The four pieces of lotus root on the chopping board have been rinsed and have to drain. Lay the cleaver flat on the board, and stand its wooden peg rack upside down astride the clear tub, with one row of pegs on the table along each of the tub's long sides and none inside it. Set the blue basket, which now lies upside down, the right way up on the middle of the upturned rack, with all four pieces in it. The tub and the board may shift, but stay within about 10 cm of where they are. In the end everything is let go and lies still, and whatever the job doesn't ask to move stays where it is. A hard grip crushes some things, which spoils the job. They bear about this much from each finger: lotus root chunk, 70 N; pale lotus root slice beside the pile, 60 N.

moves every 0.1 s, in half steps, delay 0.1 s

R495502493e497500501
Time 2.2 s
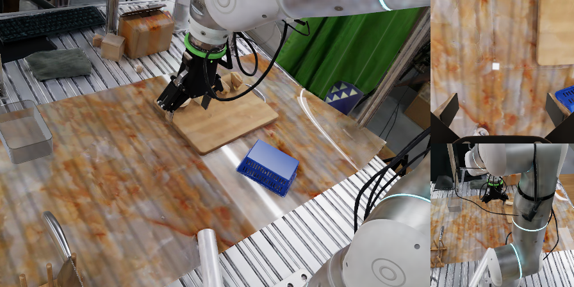C545 R519658423500600501421501439097e589509336

R482510476495500502500e491500504
R461520448489500503500e480502507
R444528425484502500500e467502509
R428534400481500501500e456504509
R416536379478498502500e449504505
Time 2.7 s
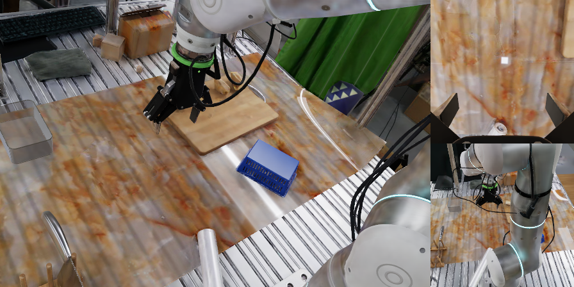C545 R511663411498600492420494441097e585509337

R416534361478500499500e441506499
R417532350477500496500e436506491
R416528340477498496500e433508481
R420522340479498497500e435508473
R428516342480498498500e440508464
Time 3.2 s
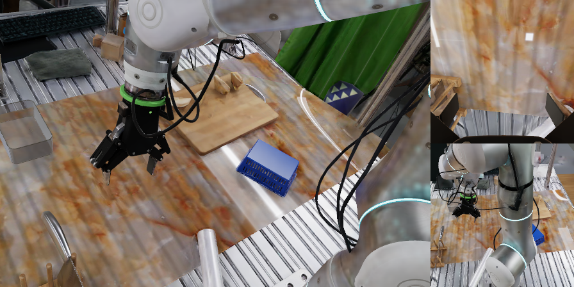C545 R491670375498596471419482445097e572510335

R439512351481496496500e447508459
R452508365486496497500e455508458
R460504388489498499500e465506460
R471500413492498498500e477504467
R486502451e484504479
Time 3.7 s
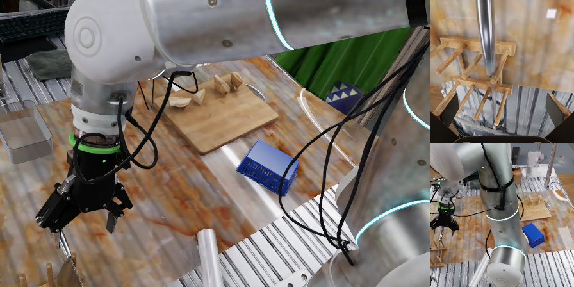C545 R478672341500591458419475447097e562512327

R492502482e492502491
R497500496
hold
hold
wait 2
R499510493497500501489
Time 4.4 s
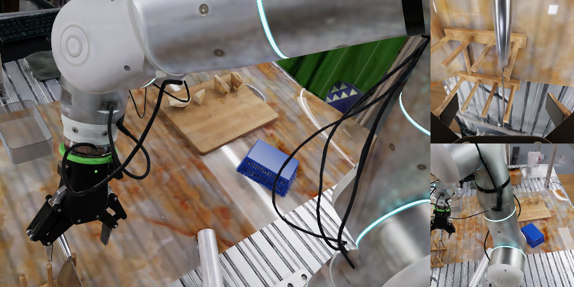C545 R477672337501590457419476447097e560512324

R500520488497500501489
R503534486501500498472
R505542482501500498482
R509546475501498498466
R512548475501498498482
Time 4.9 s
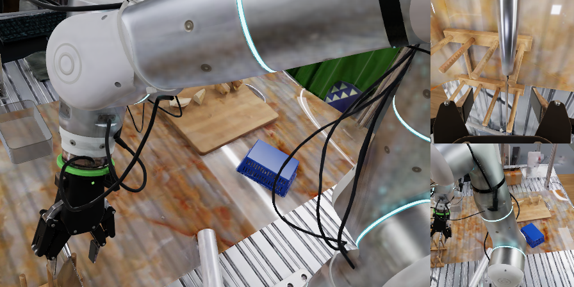C545 R476678334500590457419474447069e557514323

R509540475499498497472
R509534480499498497488
R505520491501498498460
R504508497501498498460
R504502497500500500461
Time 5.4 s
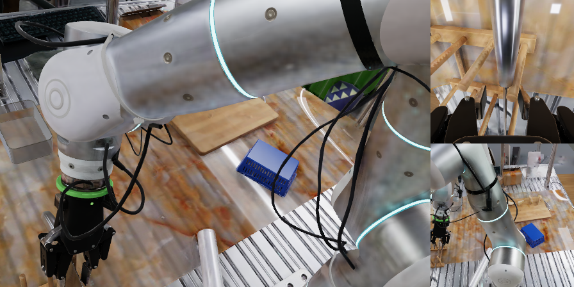C545 R477685330501590457419475447031e552516320

R501502498500500500479
R501502498500500500495
hold
hold
R501486498
R501472498
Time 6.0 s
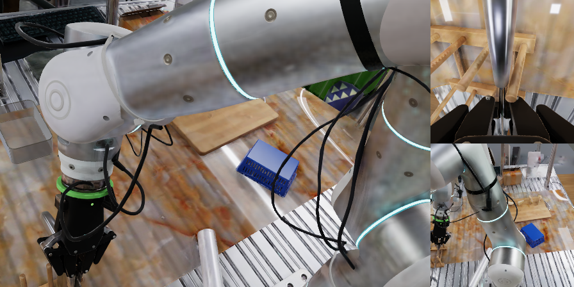C545 R477685330501590457419476447004e553515321

R498438499
R495412502
R488394500
R488390498
R492406518498504508496
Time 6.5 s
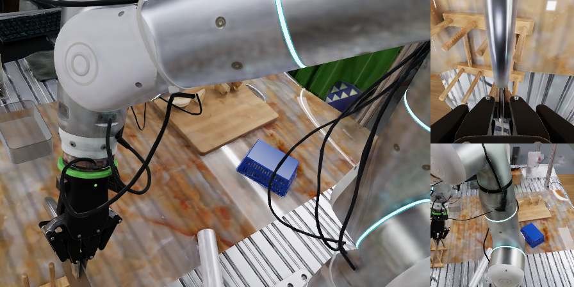C545 R479670330503590457418478447004e566511325

R498422540496508511496
R518458579495518513496
R530486606493526512496
R545502631493532512496
R548506642492536514496
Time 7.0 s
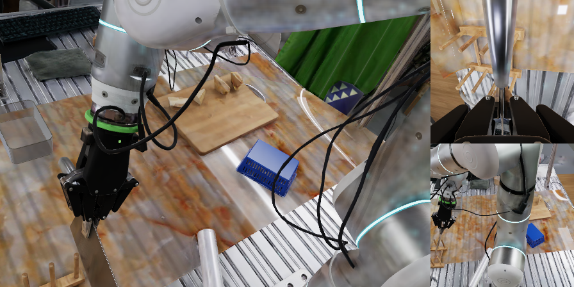C545 R482658344491589455416469456004e581508332

R552506649493538517496
R555508651493538517496
R558510650494538515496
R561512652496540516496
R566516652498540515496
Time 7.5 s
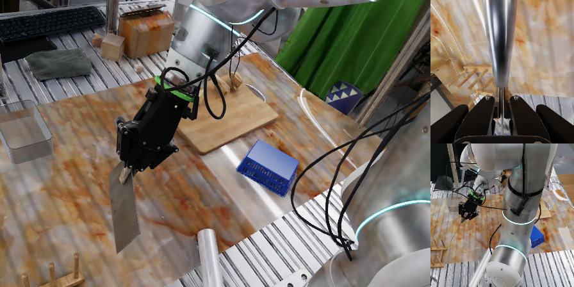C545 R492660376465583455414453481004e583508337

R572516653498540515496
R576520653498540515496
R583522657499540513496
R592528658503542511496
R599530655505542512496
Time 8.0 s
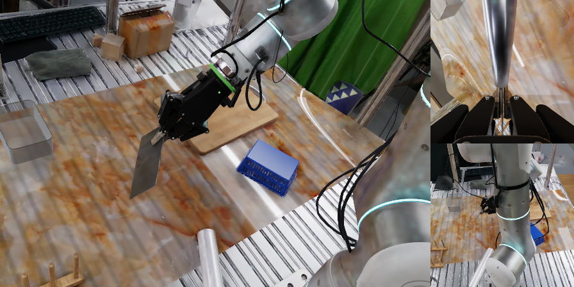C545 R505663407441574467421439506004e568512344

R602532640504540514496
R609536637502538513496
R613540633503538511496
R614542628505538512496
R615542618507538513496
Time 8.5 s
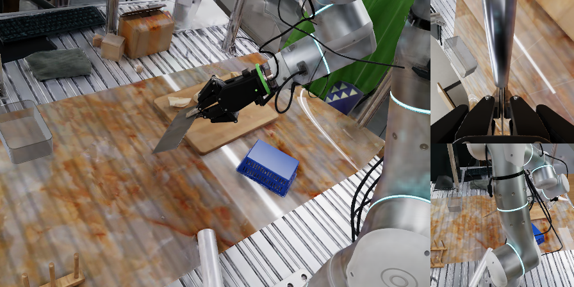C545 R525669439424564491436427525004e558523364

R616544612507536513496
R618544608507536513496
R617544605508536511496
R604542589506530510496
R586540571504524509496
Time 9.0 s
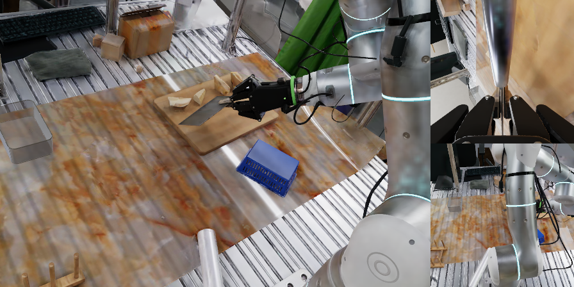C545 R548677465418553519455418535004e563536387

R554554542503514504496
R531568518502506501496
R508560502
R504546497
R502520501497500501540
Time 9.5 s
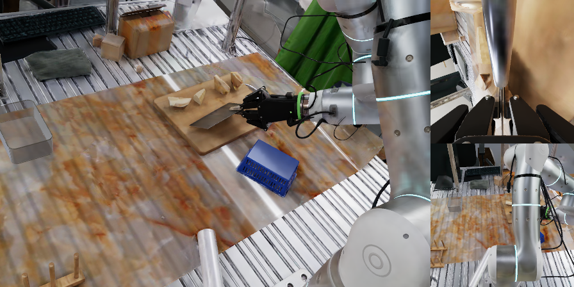C545 R558689473418550527461416537004e568547398

R503506504500500500540
R503500504500500500540
R502500501500500500530
R503498502500500500517
R503498502500500500505
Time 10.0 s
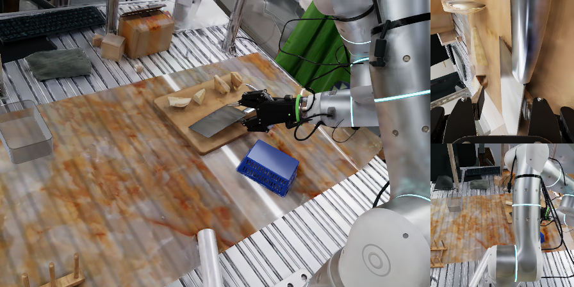C545 R557691473418550527461416538047e568549400

hold
hold
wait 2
R510500490
R520500481
R532494472
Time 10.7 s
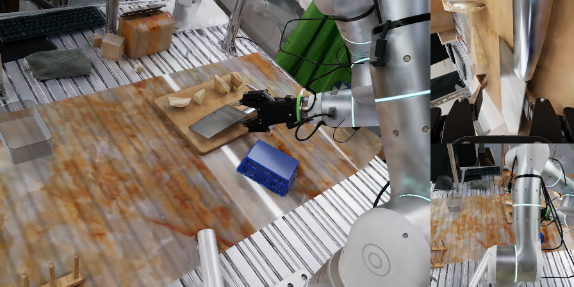C545 R558691472418550526461416538049e568548400

R539488467
R530460476
R516440484
R482434476496502500500
R456444459489500499500
